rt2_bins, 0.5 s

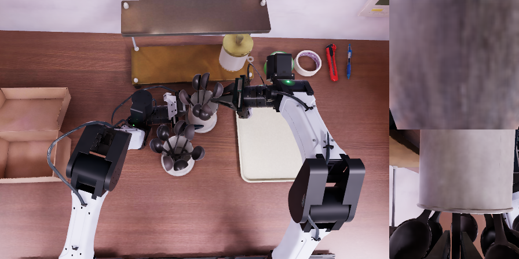R 454 -93 161, 13 89 -43, -99 13 -3, 11. L 451 -55 49, 9 -99 -6, -100 -9 0, 84. Camera 150 2 864, 29 -5 -96, -1 -100 5

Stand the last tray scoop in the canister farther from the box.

0 128 128 127 129 128 129 255 128 128 128 128 128 128 65
